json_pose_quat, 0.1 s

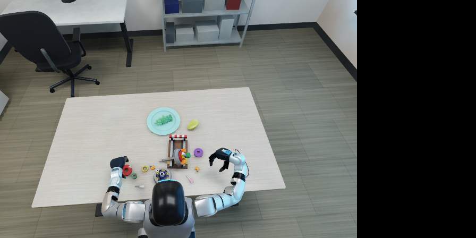R 228 -259 149, -63 53 -57, 65 76 -1, 45, tips -56 55 113, -54 108 120, -62 49 36. L 304 268 36, -2 -18 -98, 100 -9 -1, 87, tips 10 29 122, 11 134 131, 42 42 54. Camera -154 -32 1215, 56 -3 -83, -7 -100 -1
{"right": {"position": [0.228, -0.259, 0.149], "rotation": [0.437, -0.309, -0.830, -0.157], "gripper": 0.045, "thumb": [-0.056, 0.055, 0.113], "index": [-0.054, 0.108, 0.120], "middle": [-0.062, 0.049, 0.036]}, "left": {"position": [0.304, 0.268, 0.036], "rotation": [0.059, 0.735, 0.672, -0.068], "gripper": 0.087, "thumb": [0.010, 0.029, 0.122], "index": [0.011, 0.134, 0.131], "middle": [0.042, 0.042, 0.054]}}

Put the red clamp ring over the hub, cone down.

{"right": {"gripper": 0.049}, "left": {"position": [0.302, 0.266, 0.024], "rotation": [0.055, 0.736, 0.671, -0.069], "gripper": 0.092}}
